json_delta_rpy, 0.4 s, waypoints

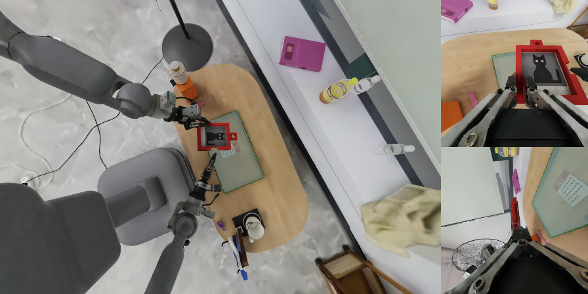R 394 73 185, 68 70 -22, -20 -12 -97, 0. L 417 205 180, 62 -33 -72, -32 -94 15, 14. Camera 411 54 841, 2 6 -100, 93 -37 0

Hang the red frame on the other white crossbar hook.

{"right": {"position": {"x": -4.8, "y": -12.5, "z": 3.5}, "rotation": {"roll": 0.1, "pitch": -0.1, "yaw": 0.0}}, "left": {"rotation": {"roll": -0.1, "pitch": 0.0, "yaw": 0.0}, "grip": 0.00}}
